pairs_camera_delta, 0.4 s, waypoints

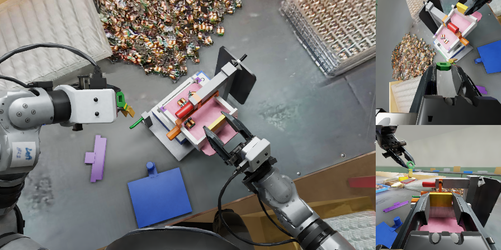R 55 -4 592, -66 -75 6, 74 -65 18, 40. L -128 -45 539, 59 -16 79, 4 99 17, 27. Camera 718, 0 -28 -96

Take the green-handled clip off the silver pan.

R: position x=+0 y=+0 z=+0 rotation rx=+0.1 ry=+0.0 rz=+0.0 grip=-40 | L: position x=-25 y=+52 z=+69 rotation rx=-20.9 ry=-14.1 rz=-15.0 grip=-27
